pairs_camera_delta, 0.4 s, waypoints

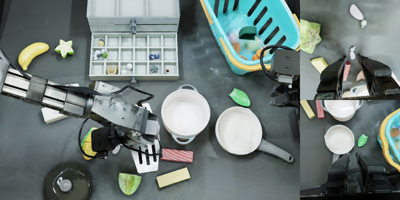R 265 -2 759, -46 25 85, 16 -92 36, 11. L 7 115 853, 10 34 94, -13 -93 35, 23. Camera 850, 1 -36 -93

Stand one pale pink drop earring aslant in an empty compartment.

R: position x=+0 y=+0 z=+0 rotation rx=-0.3 ry=+0.2 rz=+0.0 grip=-1 | L: position x=-4 y=-1 z=+3 rotation rx=+0.3 ry=-0.7 rz=+0.4 grip=-2
